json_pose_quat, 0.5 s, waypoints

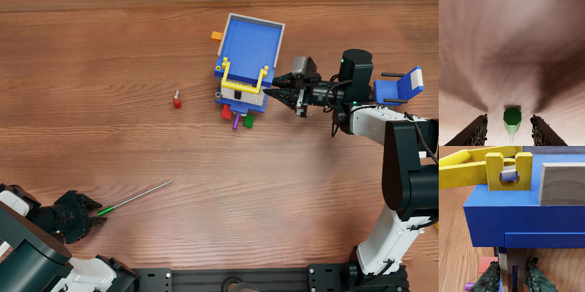R 417 -82 143, 26 95 -17, 97 -26 1, 17. L 162 323 14, 22 -50 -84, 91 42 -1, 29. Camera 18 46 899, 33 -1 -95, -3 -100 0
{"right": {"position": [0.417, -0.082, 0.143], "rotation": [0.389, -0.607, -0.467, -0.512], "gripper": 0.017}, "left": {"position": [0.162, 0.323, 0.014], "rotation": [0.238, 0.514, 0.808, -0.160], "gripper": 0.029}}

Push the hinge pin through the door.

{"right": {"rotation": [0.387, -0.609, -0.464, -0.514], "gripper": 0.012}, "left": {"rotation": [0.236, 0.520, 0.805, -0.160], "gripper": 0.021}}
